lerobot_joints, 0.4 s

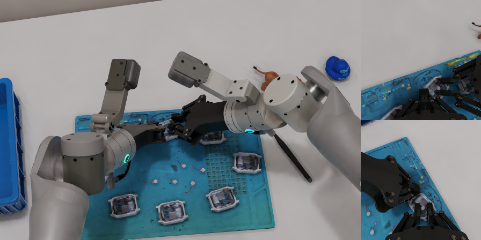R joints 52 7 -66 -30 28 12 36, 584 21 36, 34 64 -69, 88 -47 0, 12. L joints -32 10 32 -57 -37 39 -4, 590 58 23, 56 -43 -71, -35 -90 27, 0. Camera 126 76 911, 47 -7 -88, -14 -99 0
{"right_j1.pos": 51.5, "right_j2.pos": 6.6, "right_j3.pos": -65.9, "right_j4.pos": -30.4, "right_j5.pos": 27.8, "right_j6.pos": 11.9, "right_j7.pos": 35.8, "right_grip.pos": 17, "left_j1.pos": -31.6, "left_j2.pos": 9.9, "left_j3.pos": 32.1, "left_j4.pos": -56.7, "left_j5.pos": -37.3, "left_j6.pos": 39.5, "left_j7.pos": -4.2, "left_grip.pos": 0}

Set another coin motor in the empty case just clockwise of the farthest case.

{"right_j1.pos": 45.8, "right_j2.pos": 14.7, "right_j3.pos": -59.7, "right_j4.pos": -45.8, "right_j5.pos": 34.4, "right_j6.pos": 25.5, "right_j7.pos": 26.8, "right_grip.pos": 0, "left_j1.pos": -31.3, "left_j2.pos": 13.2, "left_j3.pos": 34.5, "left_j4.pos": -63.5, "left_j5.pos": -36.4, "left_j6.pos": 43.4, "left_j7.pos": -6.5, "left_grip.pos": 0}
